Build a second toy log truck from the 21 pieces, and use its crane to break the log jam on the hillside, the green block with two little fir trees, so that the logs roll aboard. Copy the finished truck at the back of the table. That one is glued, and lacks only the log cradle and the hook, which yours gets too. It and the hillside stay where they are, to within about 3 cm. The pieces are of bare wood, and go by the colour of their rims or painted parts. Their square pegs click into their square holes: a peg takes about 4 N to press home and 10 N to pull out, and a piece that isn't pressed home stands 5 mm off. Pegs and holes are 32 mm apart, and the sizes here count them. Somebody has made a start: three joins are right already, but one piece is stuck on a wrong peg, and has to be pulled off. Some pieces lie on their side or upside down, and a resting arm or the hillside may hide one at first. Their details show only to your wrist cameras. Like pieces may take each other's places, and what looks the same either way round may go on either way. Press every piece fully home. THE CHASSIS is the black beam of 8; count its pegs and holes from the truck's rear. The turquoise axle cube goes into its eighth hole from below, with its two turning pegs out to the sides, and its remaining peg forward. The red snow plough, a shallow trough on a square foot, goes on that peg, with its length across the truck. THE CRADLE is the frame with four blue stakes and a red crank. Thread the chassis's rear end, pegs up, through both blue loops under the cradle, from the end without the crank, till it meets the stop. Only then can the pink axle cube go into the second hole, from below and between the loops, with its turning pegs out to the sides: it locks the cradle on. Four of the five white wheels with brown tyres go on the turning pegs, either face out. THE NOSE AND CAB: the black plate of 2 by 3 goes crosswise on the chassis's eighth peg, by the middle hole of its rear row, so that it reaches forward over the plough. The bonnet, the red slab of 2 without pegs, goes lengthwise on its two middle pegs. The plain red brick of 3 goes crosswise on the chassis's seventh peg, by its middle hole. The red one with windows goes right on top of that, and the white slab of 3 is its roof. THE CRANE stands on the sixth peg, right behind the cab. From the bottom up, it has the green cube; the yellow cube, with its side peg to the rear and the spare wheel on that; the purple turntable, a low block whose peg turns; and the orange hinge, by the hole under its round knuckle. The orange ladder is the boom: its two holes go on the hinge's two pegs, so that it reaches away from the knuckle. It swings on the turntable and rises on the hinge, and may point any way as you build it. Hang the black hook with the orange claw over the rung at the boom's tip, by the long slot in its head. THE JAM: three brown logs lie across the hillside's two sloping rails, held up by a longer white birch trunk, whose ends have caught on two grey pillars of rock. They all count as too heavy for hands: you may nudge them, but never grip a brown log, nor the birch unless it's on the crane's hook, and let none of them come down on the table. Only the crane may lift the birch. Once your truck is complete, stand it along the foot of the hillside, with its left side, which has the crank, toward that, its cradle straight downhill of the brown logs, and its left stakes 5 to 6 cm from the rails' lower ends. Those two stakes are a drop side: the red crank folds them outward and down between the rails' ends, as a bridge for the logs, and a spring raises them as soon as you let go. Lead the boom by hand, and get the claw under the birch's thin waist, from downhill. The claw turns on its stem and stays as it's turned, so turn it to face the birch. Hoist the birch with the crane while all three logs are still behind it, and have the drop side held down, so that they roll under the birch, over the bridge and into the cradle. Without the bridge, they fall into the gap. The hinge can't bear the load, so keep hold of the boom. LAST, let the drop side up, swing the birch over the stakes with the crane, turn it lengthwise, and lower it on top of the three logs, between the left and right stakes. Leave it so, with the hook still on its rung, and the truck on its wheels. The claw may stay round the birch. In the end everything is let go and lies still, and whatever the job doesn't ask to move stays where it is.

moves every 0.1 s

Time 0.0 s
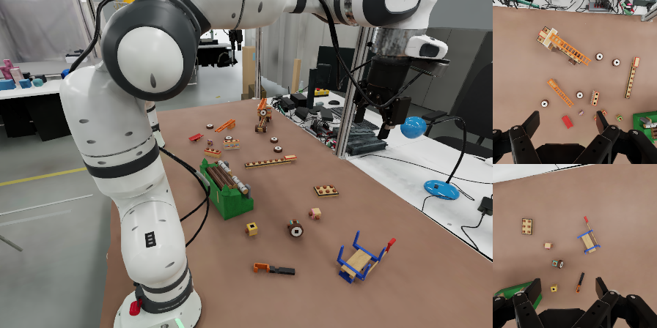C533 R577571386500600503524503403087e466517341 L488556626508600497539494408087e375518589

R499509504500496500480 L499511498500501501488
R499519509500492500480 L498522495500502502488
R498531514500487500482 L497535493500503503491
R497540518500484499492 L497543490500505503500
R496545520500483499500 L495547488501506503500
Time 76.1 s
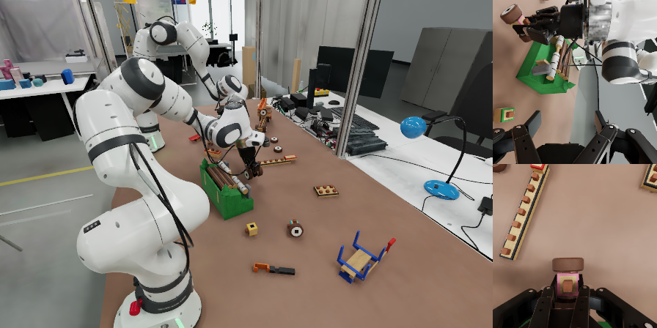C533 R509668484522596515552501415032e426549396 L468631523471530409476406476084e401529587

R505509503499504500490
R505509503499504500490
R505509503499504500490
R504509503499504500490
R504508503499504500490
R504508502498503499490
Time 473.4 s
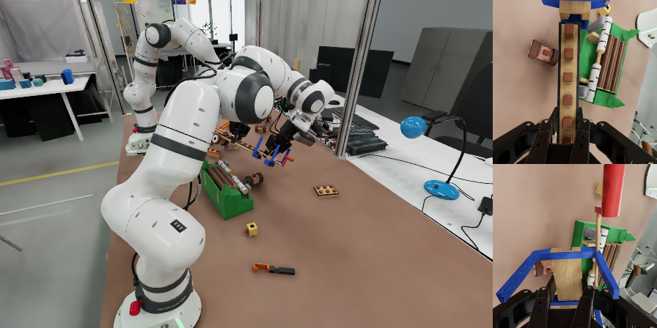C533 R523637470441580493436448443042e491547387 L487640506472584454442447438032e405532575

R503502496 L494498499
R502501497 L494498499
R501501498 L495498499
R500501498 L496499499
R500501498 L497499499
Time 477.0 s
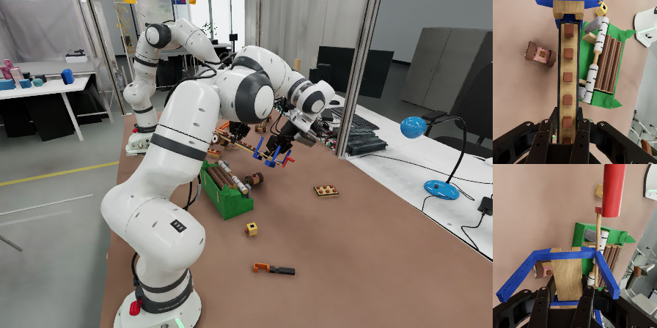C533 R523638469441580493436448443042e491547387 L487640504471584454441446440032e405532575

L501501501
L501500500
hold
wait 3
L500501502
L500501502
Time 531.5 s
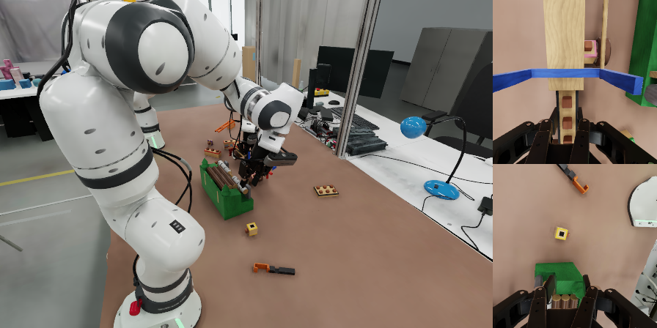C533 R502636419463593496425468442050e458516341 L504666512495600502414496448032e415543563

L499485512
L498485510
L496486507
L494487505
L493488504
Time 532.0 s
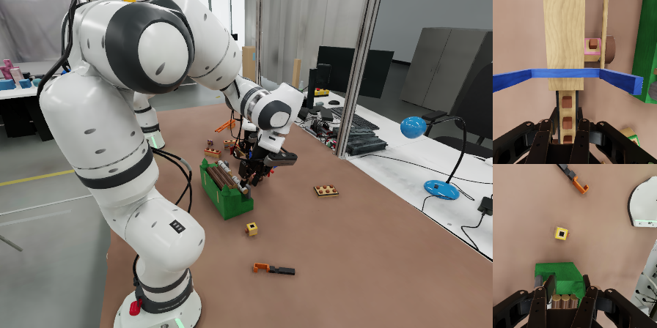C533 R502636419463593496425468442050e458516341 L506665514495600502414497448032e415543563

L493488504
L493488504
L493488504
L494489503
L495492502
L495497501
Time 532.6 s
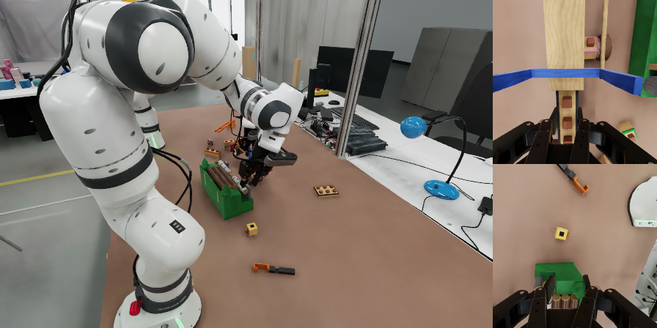C533 R502636419463593496425468442050e458516341 L505662515495600503413497451032e414542564

L495501500
L495503500
L495503500
L495502500
L496502500
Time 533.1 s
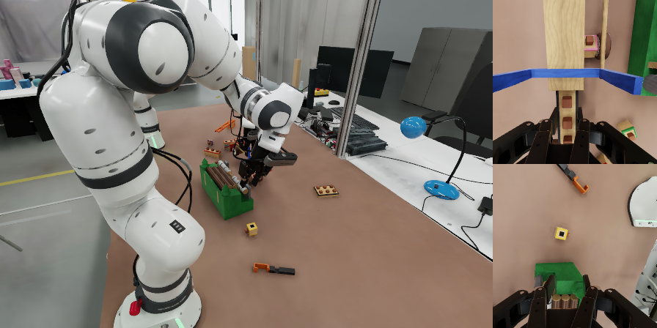C533 R502636419463593496425468442050e458516341 L504662515494600503413496451032e413542564

L497500499
L498500499
L499499498
L499499498
L499499498
L499499498
L499499498
L499500498
L499500498
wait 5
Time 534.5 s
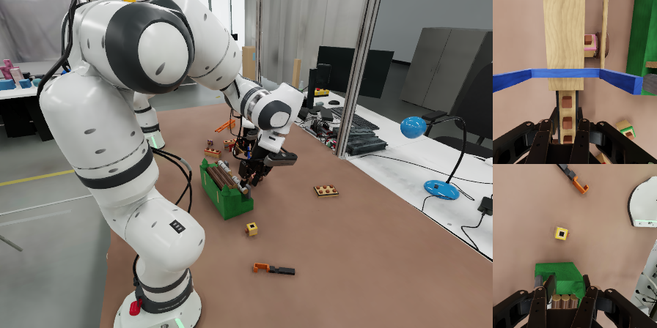C533 R502636419463593496425468442050e458516341 L504662515494600502413496451032e413541564

hold
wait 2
L499504502
L498507505
L496511508
L495512510500499500490
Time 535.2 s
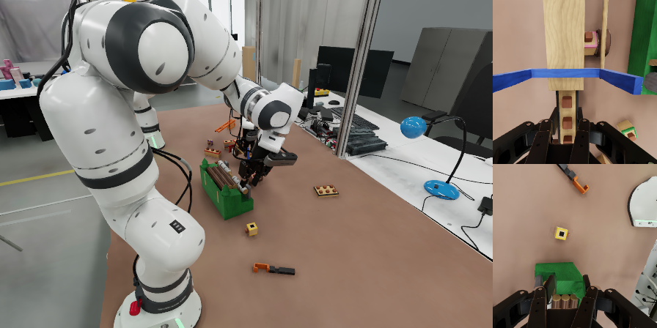C533 R502636419463593496425468442050e458516341 L503664517494600502413496450032e413541564

L495511509
L496510508
L497508505
L499507503
L500507502
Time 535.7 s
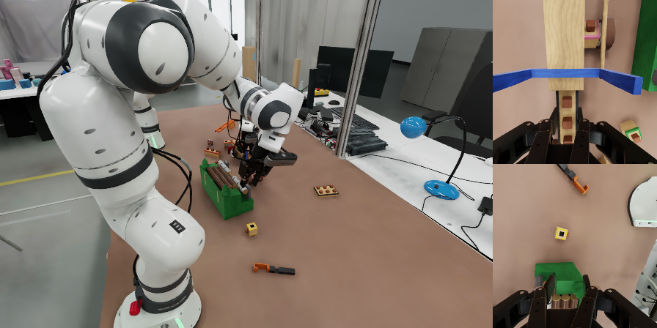C533 R502636419463593496425468442050e458516341 L501668519494600503414496450032e413541564

L501507501
L501507500
L502507500
L502506500
L503506500
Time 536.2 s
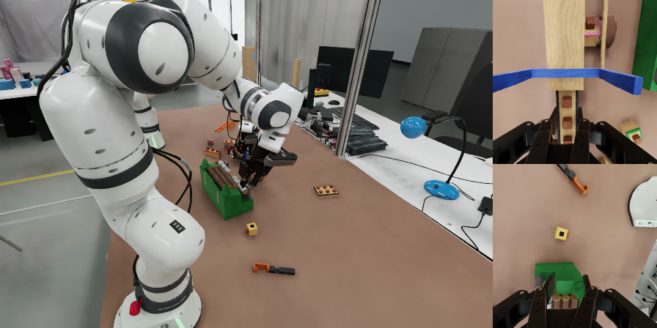C533 R502636419463593496425468442050e458516341 L501669519494600503414496450032e413541564

L502505501
L502505502
L501504503
L500504504
L499503506
L498502507
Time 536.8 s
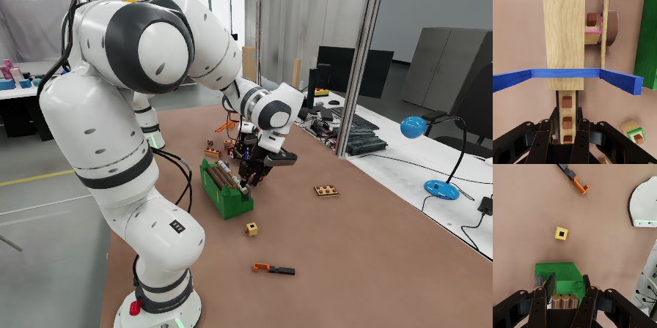C533 R502636419463593496425468442050e458516341 L501670520494600503414496450032e413541564

L497501509
L496501509
L496501509
L496501508
L497501506
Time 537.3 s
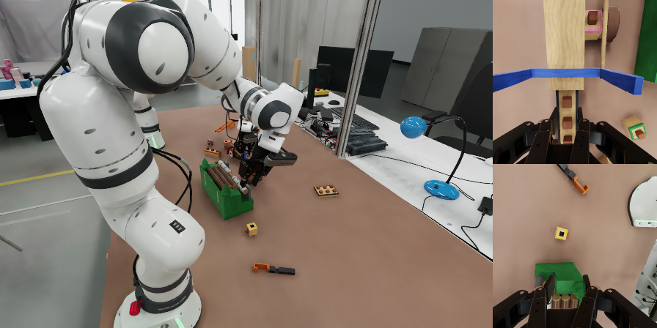C533 R502636419463593496425468442050e458516341 L499670523494600503414496450032e412540565

L498501504
L499500503
L500498501
L500496501
L500493501
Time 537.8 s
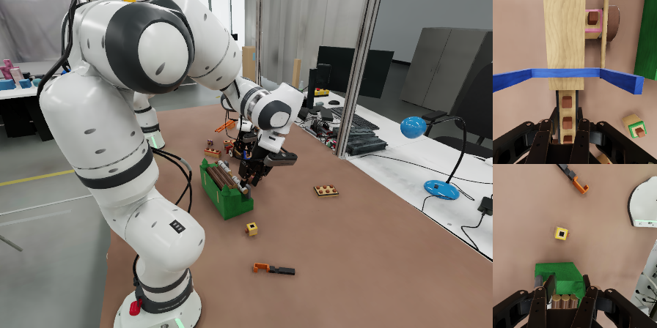C533 R502636419463593496425468442050e458516341 L499669523494600503414496450032e412539566

L500489501
L499486501
L502481496
L504477491
L504477488
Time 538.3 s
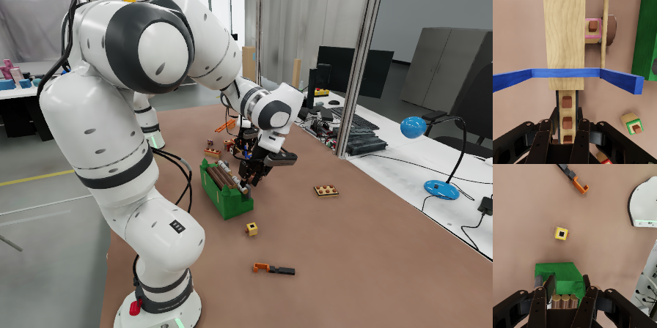C533 R502636419463593496425468442050e458516341 L501664523496600502414498450032e410538566

L506477485
L505482486
L505486488
L503492491501499503490
L502496494501498503490
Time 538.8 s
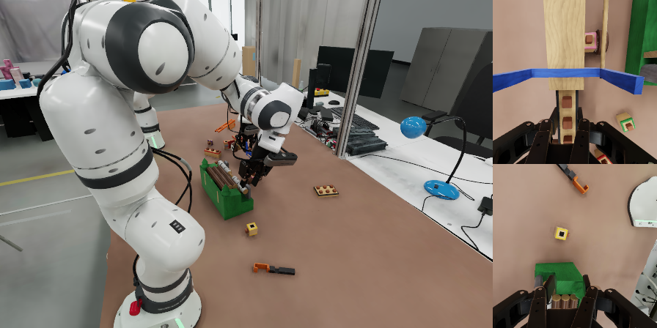C533 R502636419463593496425468442050e458516341 L502658520496600502413498451032e409537566

L501498495501498503490
L501500496501498503490
L501500496501498502490
L501500496
L501500496
L501500496
L501500496
L501500496
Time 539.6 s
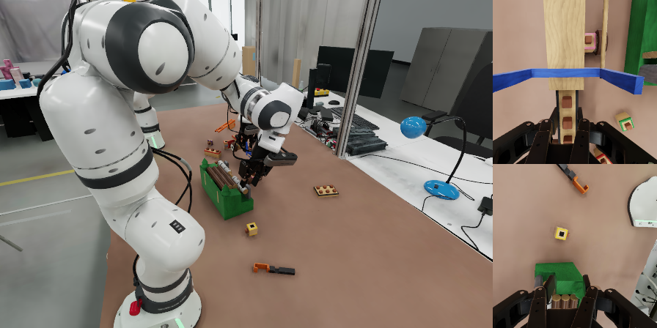C533 R502636419463593496425468442050e458516341 L502658519496600502413497450032e409537566

L502500496
L503501497
L504502499
L503504500
L503504501
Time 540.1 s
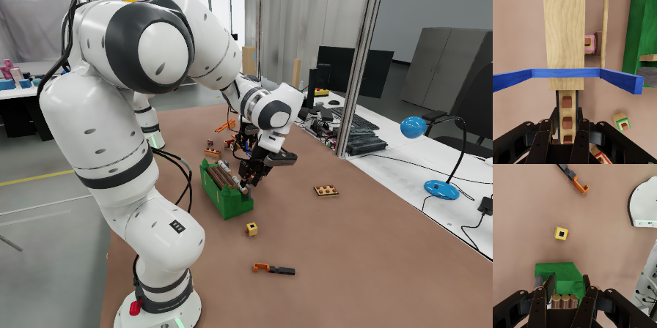C533 R502636419463593496425468442050e458516341 L502657518495600502414496449032e409537565

L503504501
L503503501
L503502501
L502501501
L502501501
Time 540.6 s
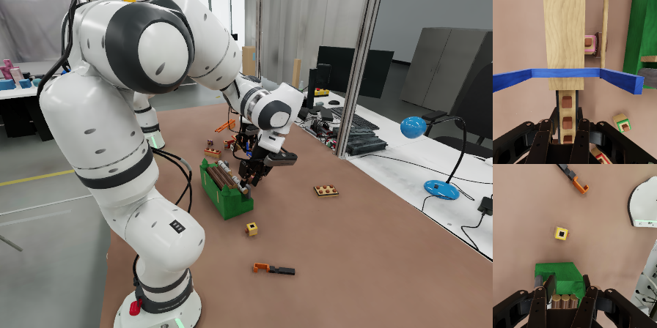C533 R502636419463593496425468442050e458516341 L502658518494600502414496449032e410538565

hold
hold
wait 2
L497505495
L494509489
L491515481
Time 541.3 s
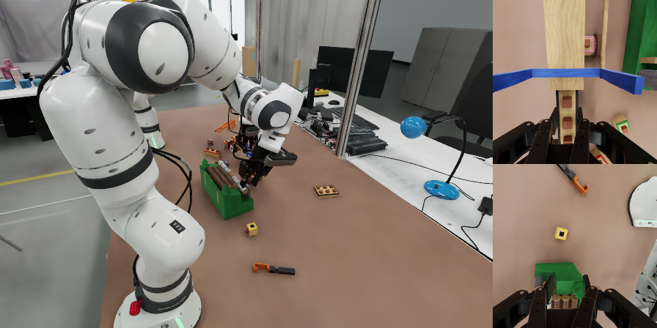C533 R502636419463593496425468442050e458516341 L501659517493600502414496449032e411539565

L490517478
L492516480
L495514481
L498512484
L500509487
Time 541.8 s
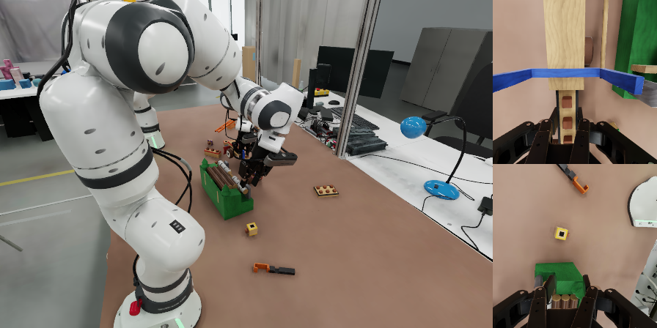C533 R502636419463593496425468442050e458516341 L497664510492600503414495449032e412540563

L501507490
L502506491
L503507493
L504509494
L504509495
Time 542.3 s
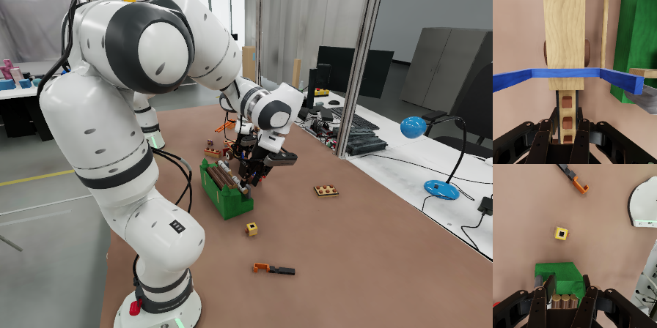C533 R502636419463593496425468442050e458516341 L496666509492600503414495449032e412541562

L504509496
L504508496
L504507496
L504505496
L504503497
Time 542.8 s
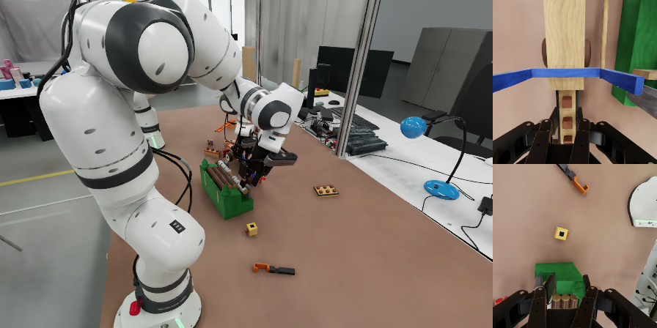C533 R502636419463593496425468442050e458516341 L496668509492600503414494449032e413542561

L504502497
L504502497
L504502497
L504502497
L503502498
L501502499
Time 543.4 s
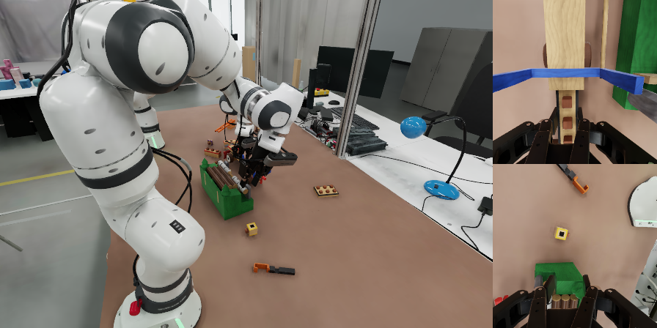C533 R502636419463593496425468442050e458516341 L497668507493600502414496449032e413542561

hold
L500501503
L500500503
L500500504
L500500503
L499500502
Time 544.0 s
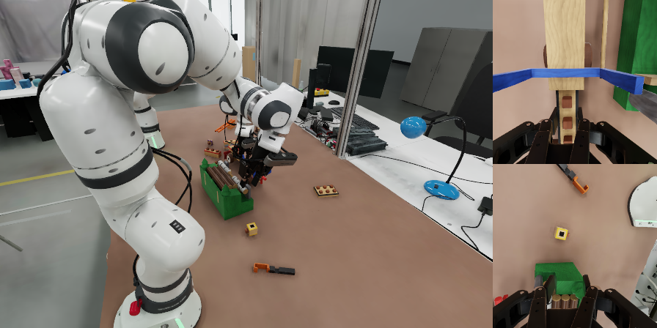C533 R502636419463593496425468442050e458516341 L498668507494600502414496449032e413543561

L499500502
L499500502
L499500502
L499500502500501501490
L498501502
L498501501
L498501501
L498501501
L498500501
L498500501
L498500501
L498500501
L498500501
L498500501
L498499501
hold
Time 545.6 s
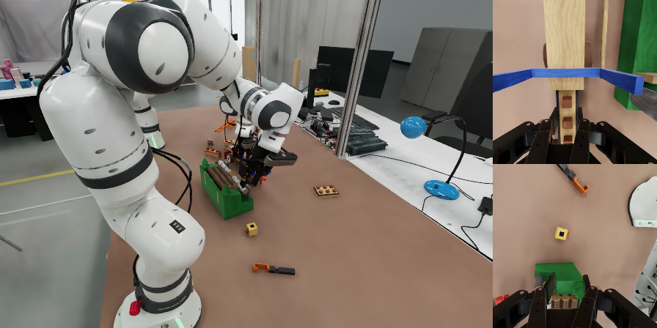C533 R502636419463593496425468442050e458516341 L498669508494600503414496450032e414543561

hold
L498499500
L498499500
L498500500
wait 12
L500500501
L500501501
hold
L500502500
L500503500
L500503500
L500504500
L501504500
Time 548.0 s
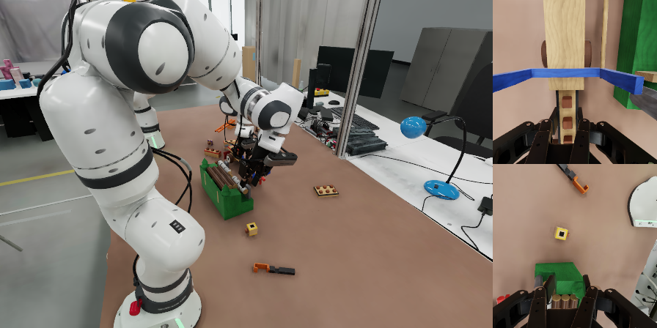C533 R502636419463593496425468442050e458516341 L497670508493600503414495450032e414543561

L501505500
L501505499
L502506499
L502505498
L502505498
L503504498
L503504498
L503504498
L503504498
L503504498
L503503498
L503503498
L503503498
L503503498
L503503498
L503503498
L503501498
L503498498
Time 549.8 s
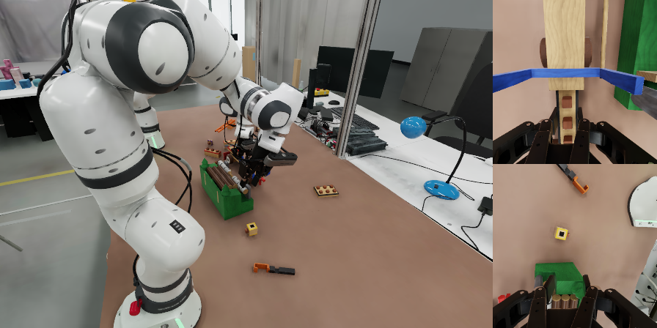C533 R502636419463593496425468442050e458516341 L497670508493600502414495450032e414543561

L502498499
L502498499
L502498499
L502498499
L502498499
L502498499
L502498499
L501498499
hold
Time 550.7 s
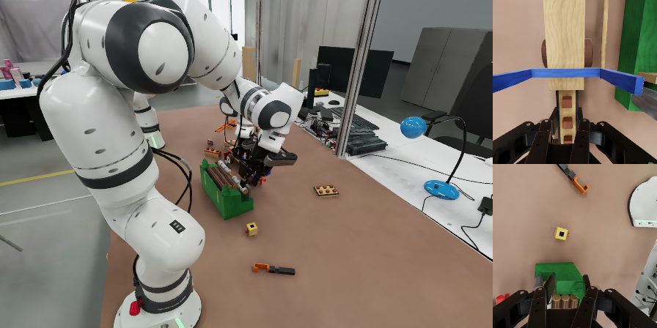C533 R502636419463593496425468442050e458516341 L497670508493600502414495450032e414543561

hold
hold
hold
L499501500
L499502501
L499502501
hold
hold
hold
L500501500
L500502500
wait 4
L500502500
L500503500
L500503500
L500503501
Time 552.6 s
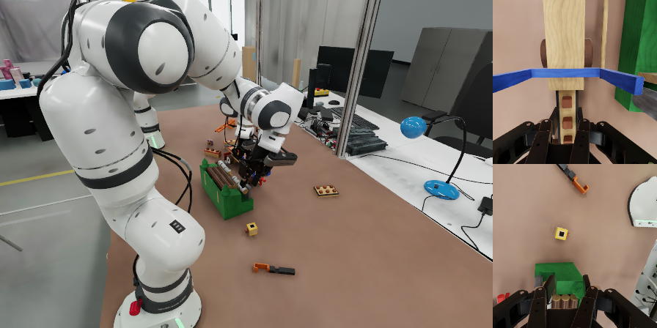C533 R502636419463593496425468442050e458516341 L497671508493600502414495450032e414544561

L500503501
L500503501
hold
hold
hold
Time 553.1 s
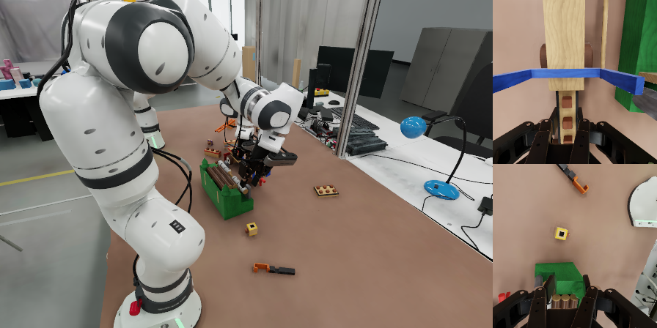C533 R502636419463593496425468442050e458516341 L497671508493600502414495450032e414544561

hold
L501499500
L501497500
L500494500
L500491500
L500487500
L500484500
L501484510
L501485521
L501487531
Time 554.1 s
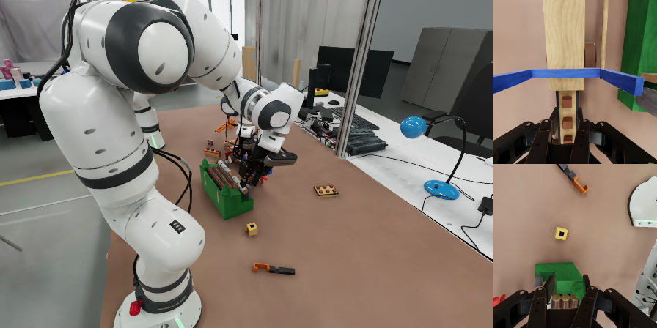C533 R502636419463593496425468442050e458516341 L500670509494600502414496450032e414543562

L501488538
L497489537
L495489533
L492492522
L490495513
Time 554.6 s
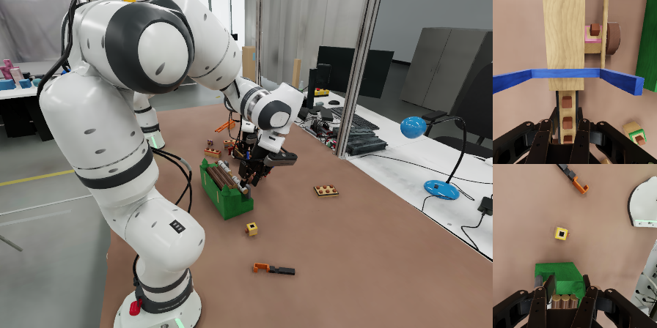C533 R502636419463593496425468442050e458516341 L503669520493600502414495449032e415542566

L489498506
L489499504
L491499503
L492499503
L491499503
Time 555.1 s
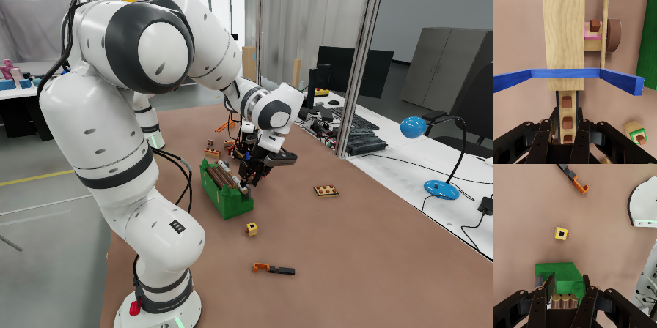C533 R502636419463593496425468442050e458516341 L502670520493600502414495449032e415542566

L491499503
L491499505
L490499506
L489499508
L488499510
L486498512
L485497514
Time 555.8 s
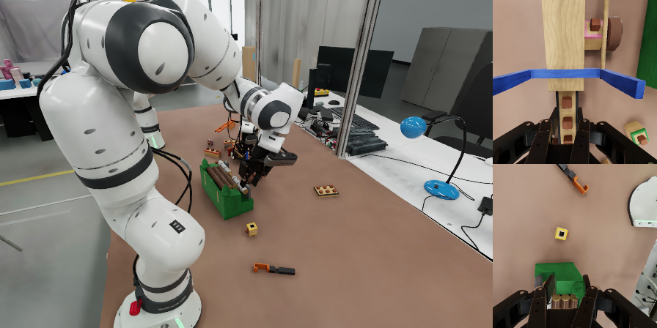C533 R502636419463593496425468442050e458516341 L502671521494600502414495450032e415542566

L485497515
L484496515
L485496514
L486496513
L487495511
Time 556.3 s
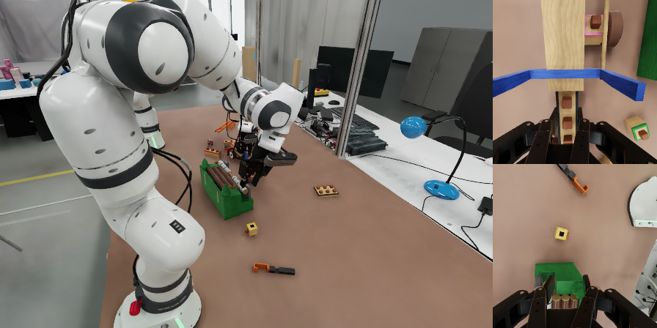C533 R502636419463593496425468442050e458516341 L500671524493600502414495450032e414541567

L488495510
L489494508
L489492507
L490489506
L490486506
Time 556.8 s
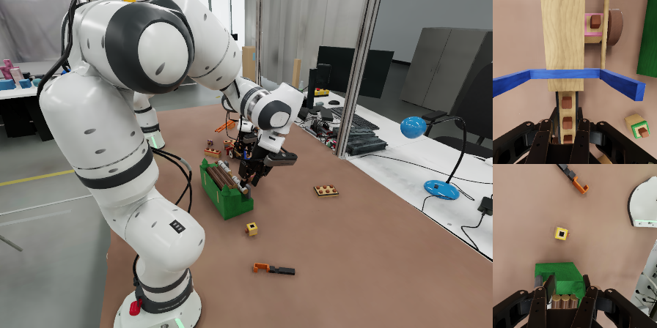C533 R502636419463593496425468442050e458516341 L499671525493600502414495450032e413540568

L491482506
L490479506
L494479502
L496481499
L497483497
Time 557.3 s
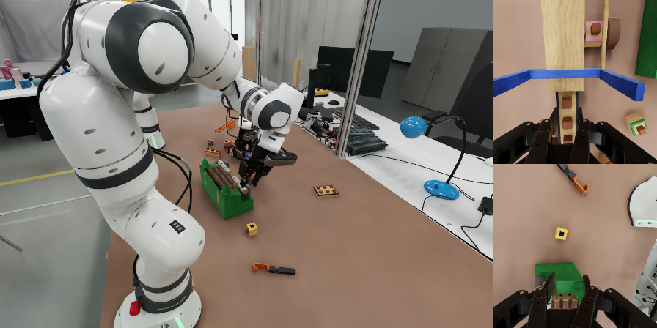C533 R502636419463593496425468442050e458516341 L501667524495600502414497450032e412539568

L496486497502500503490
L497487496502499503490
L499488495502499503490
L500489494
L501491494
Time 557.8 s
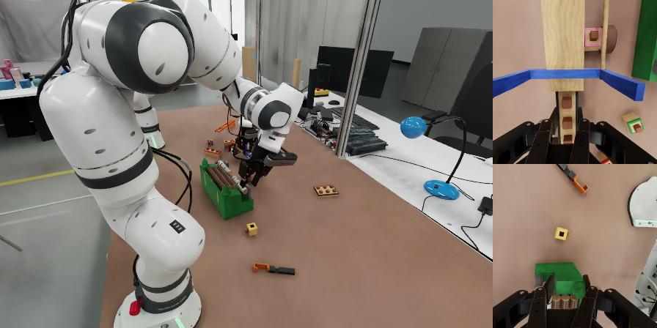C533 R502636419463593496425468442050e458516341 L502664523495600502413497450032e412539567

L501493493
L501494493
L499496495
L498496496
L497496498
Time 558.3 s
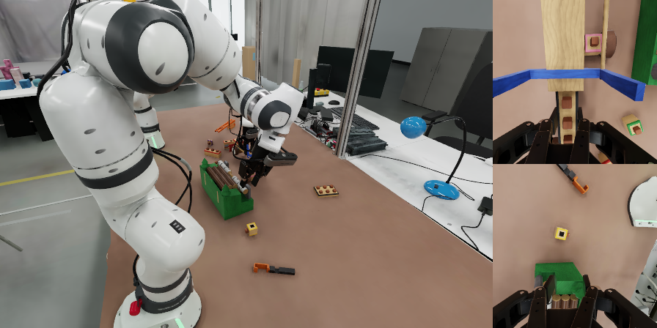C533 R502636419463593496425468442050e458516341 L503663521495600502413497451032e412540567

L496496499
L496496499
L495496499
L495496499
L495496499
L495496499
L495496499
L496496498
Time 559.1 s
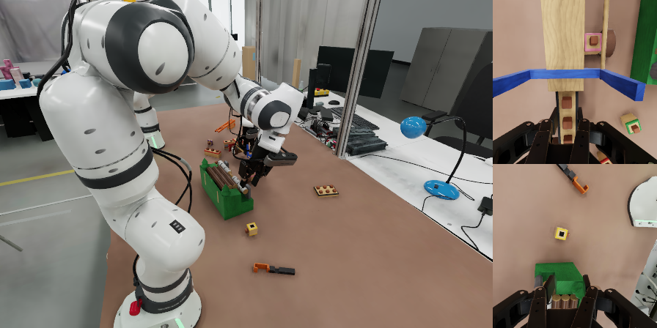C533 R502636419463593496425468442050e458516341 L503663521493600503414496450032e412540567

L498497498
L499499499
hold
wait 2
L497503495
L494506489
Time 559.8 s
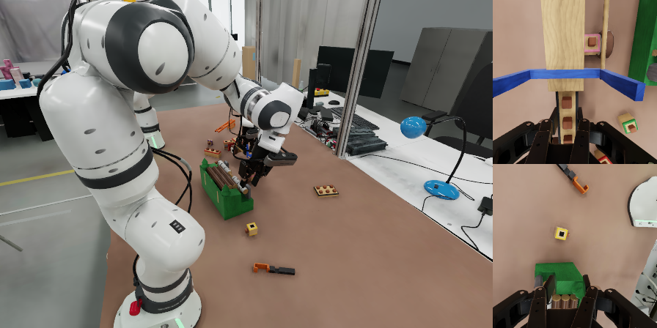C533 R502636419463593496425468442050e458516341 L502662521493600504414495449032e412540566

L490508482501499501490
L489510478
L490509480
L493507484
L495506488
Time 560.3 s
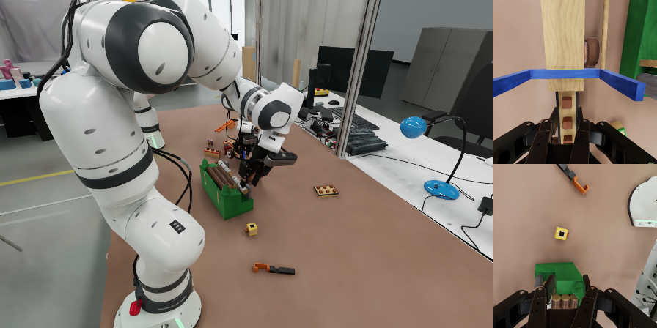C533 R502636419463593496425468442050e458516341 L498666513491599505414495448032e413541563

L498504492
L499503493
L500503494501500499490
L501505496
L501507497
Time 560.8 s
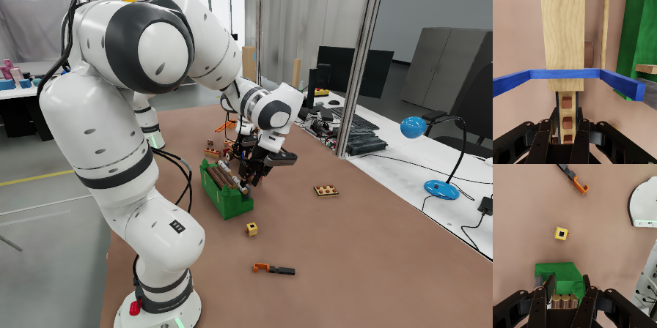C533 R502636419463593496425468442050e458516341 L496667511490599505415494448032e413542562

L502508499
L503508500
L504506501
L504505501
L505503500
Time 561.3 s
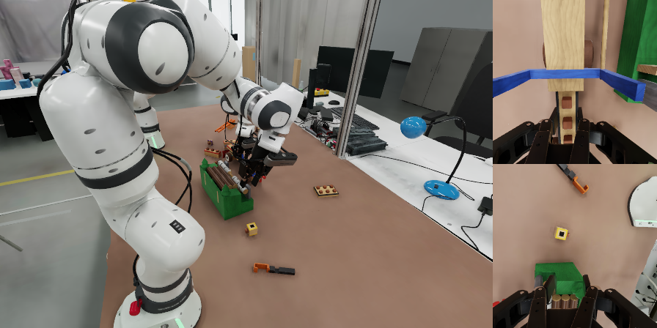C533 R502636419463593496425468442050e458516341 L496669511490599505415494448032e414543561

L505502500
L505502500
L504502500
L504502501
L504502500
L504501500
L504501500
L504501500
L504501500
L504501500
L504501500
L503501499
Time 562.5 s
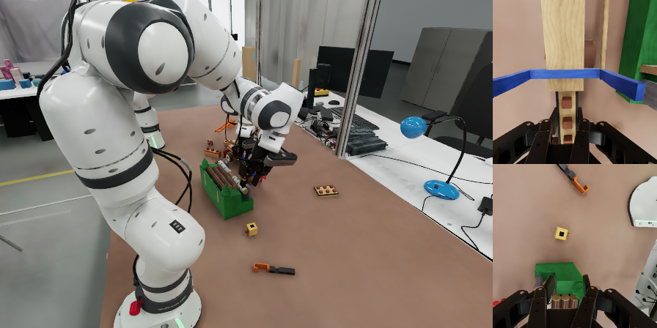C533 R502636419463593496425468442050e458516341 L497669511491599506415495448032e414543561

L502502500
L500502500
hold
hold
hold
hold
hold
hold
L498500501
L498500501
L499500501
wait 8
L499499501
L499499501
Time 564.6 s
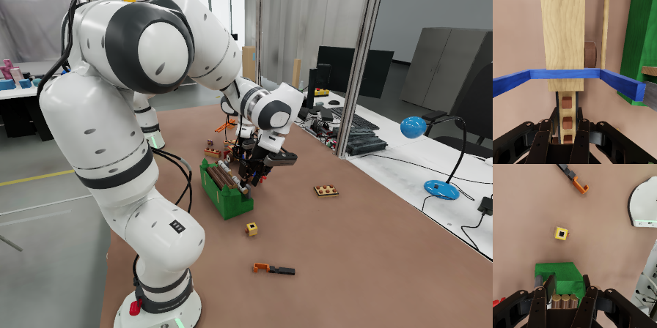C533 R502636419463593496425468442050e458516341 L497670511492599506415496448032e414543561

L499499501
L499499501
L499498501
L499498501
L500498501
L500498501
L500498501
L500498501
L500498501
L500498501
L500498501
L500498501
L499498501
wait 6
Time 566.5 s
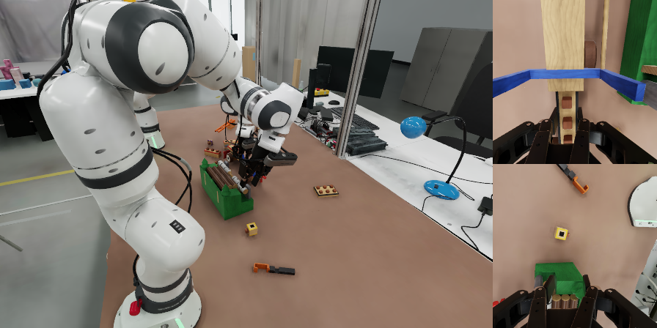C533 R502636419463593496425468442050e458516341 L497669511492599506415496448032e414543561

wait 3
L500501500
L500502500
L499503500500500501490
L499504500
L499504500
L499505500
L500504499
L500503499
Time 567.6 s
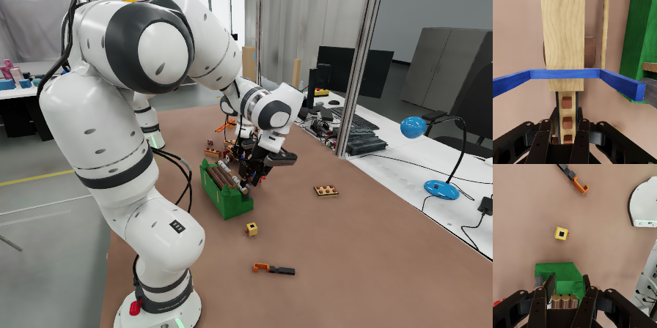C533 R502636419463593496425468442050e458516341 L496670511491599506415495448032e414543562

L501503498
L501503498
L501503498
L501503498
L502503498
L502502498
L502502498
L502502498
L502502498
L502502498
L502502498
L502503499
L502504499
L502503499
L502503499
L502503499
L502503499
L502502499
L502502499
L502502499
L502502499
L502502499
L502502499
L502502499
L502502499
L501502499
L500502500
